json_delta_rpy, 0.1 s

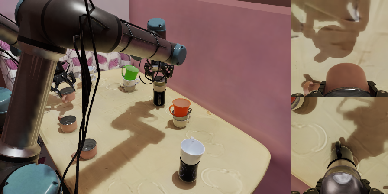R 674 82 144, 24 18 -95, -64 77 -2, 62. L 290 340 86, 8 -60 -80, 99 11 2, 68. Camera 0 -677 655, 52 68 -52, 79 -61 0

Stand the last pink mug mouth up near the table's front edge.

{"right": {"position": {"x": -0.2, "y": 0.0, "z": 0.3}, "grip": 0.24}, "left": {"position": {"x": -6.5, "y": 4.3, "z": -9.5}, "grip": 0.31}}
